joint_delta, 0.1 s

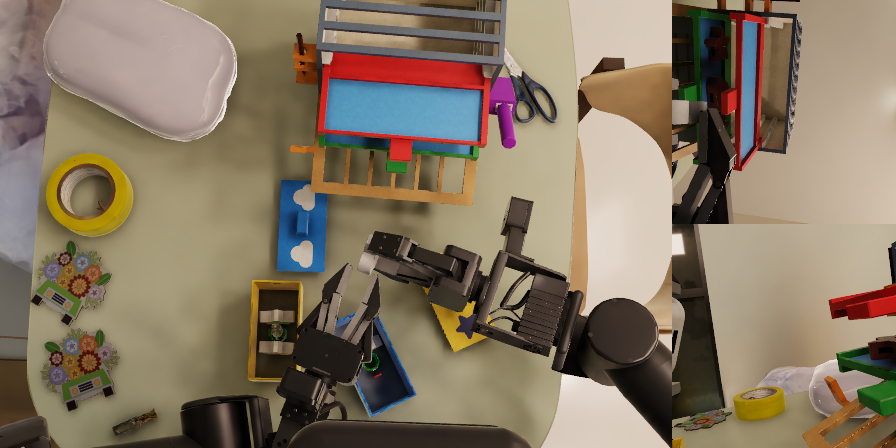R joints -8 -41 43 -98 -123 33 10, 351 2 198, 31 95 -7, -14 -3 -99, 53. L joints -10 41 -82 -109 17 -25 59, 310 25 208, 95 -32 0, -32 -94 9, 28. Camera 163 45 1168, 22 1 -97, 5 -100 0

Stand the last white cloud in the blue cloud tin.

R500500500500500500500459 L492493503506510506492501
